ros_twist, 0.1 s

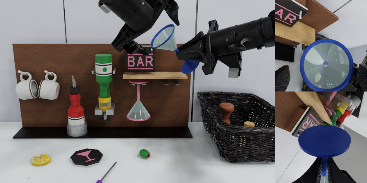R 485 -90 255, 48 82 -31, -79 26 -55, 9. L 457 -31 301, 70 -52 -49, -4 -71 70, 88. Camera -185 29 355, 96 -2 -28, -2 -100 0

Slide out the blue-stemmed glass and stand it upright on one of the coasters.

right_twist: {linear: {x: 0.000, y: 0.000, z: 0.000}, angular: {x: 0.00, y: 0.00, z: 0.00}}
right_gripper: {position: 0.000}
left_twist: {linear: {x: 0.028, y: -0.016, z: -0.019}, angular: {x: 0.00, y: 0.00, z: 0.00}}
left_gripper: {position: 0.088}
